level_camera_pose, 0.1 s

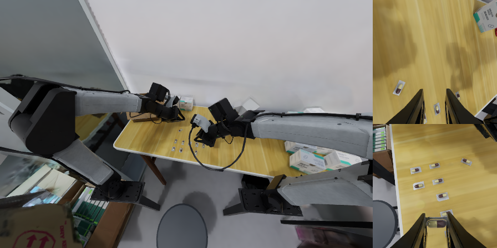R 36 448 301, -62 75 25, 40 3 92, 25. L -45 448 424, 65 71 26, 75 -57 -32, 26. Camera 553, -3 76 65, 100 4 0
R509612325438575525540503592025 L489612356565571526575443468026

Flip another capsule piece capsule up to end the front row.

R516624318480598508529498596019 L485621355533594512582478448027
